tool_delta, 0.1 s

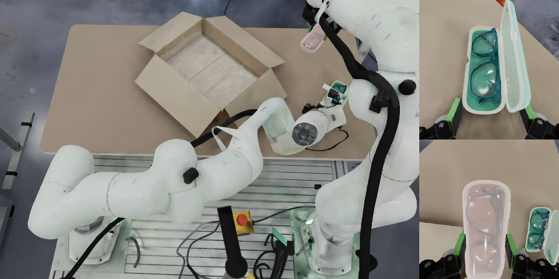R 390 940 876, 0 100 0, 80 0 -60, 58. L 436 1095 643, 48 64 60, 83 -12 -54, 80. Camera 1111, 0 90 44, 100 0 0

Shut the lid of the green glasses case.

R500500500500500500486 L506500507493500493489
